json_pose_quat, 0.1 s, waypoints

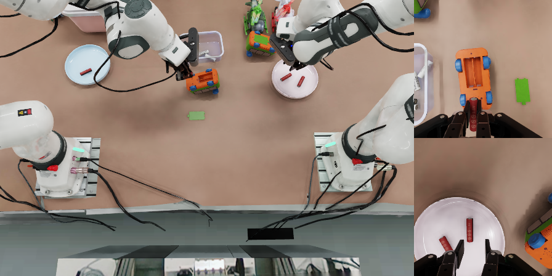R 329 -338 77, -3 -1 -100, 86 51 -3, 35. L 278 51 118, 0 -31 -95, -100 2 -1, 13. Camera -242 -14 1030, 28 0 -96, -2 -100 -1
{"right": {"position": [0.329, -0.338, 0.077], "rotation": [0.013, -0.497, -0.868, 0.012], "gripper": 0.035}, "left": {"position": [0.278, 0.051, 0.118], "rotation": [0.109, 0.691, -0.706, 0.111], "gripper": 0.013}}

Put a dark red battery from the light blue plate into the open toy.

{"right": {"position": [0.317, -0.348, 0.082], "rotation": [0.007, -0.495, -0.869, 0.007]}, "left": {"rotation": [0.110, 0.690, -0.707, 0.108], "gripper": 0.000}}
